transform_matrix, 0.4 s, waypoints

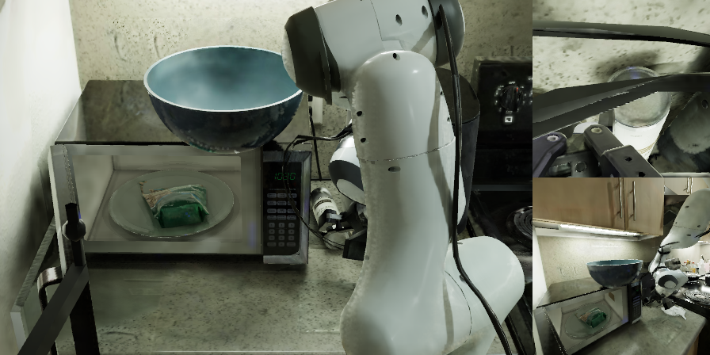R 554 21 60, 61 29 -74, -11 95 28, 63. Camera -675 237 928, 86 -5 -51, -5 -100 0
matrix: -0.788 -0.106 0.607 0.554 0.092 0.954 0.287 0.021 -0.609 0.282 -0.742 0.060; gripper: 0.063

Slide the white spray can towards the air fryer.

matrix: -0.791 -0.095 0.604 0.550 0.073 0.966 0.248 0.012 -0.607 0.241 -0.757 0.056; gripper: 0.062
